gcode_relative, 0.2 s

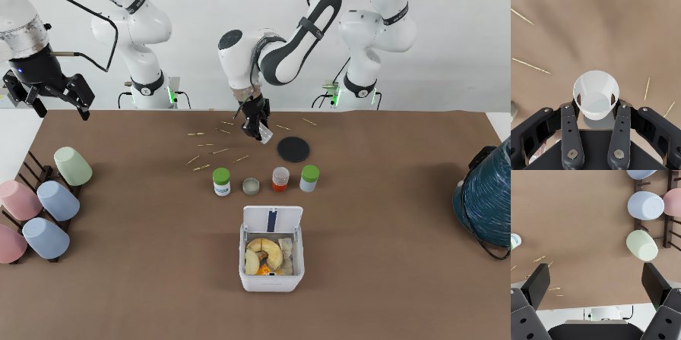R 541 -407 372, 1 0 -100, -9 -100 0, 88. L 295 21 59, 5 27 -96, -87 49 9, 46. Camera 1058 -30 889, -59 3 -81, 1 100 2

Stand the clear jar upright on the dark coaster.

T2 G91 G1 X5.1 Y17.6 Z3.2 A-10.4 B6.5 C-2.3 S6.0
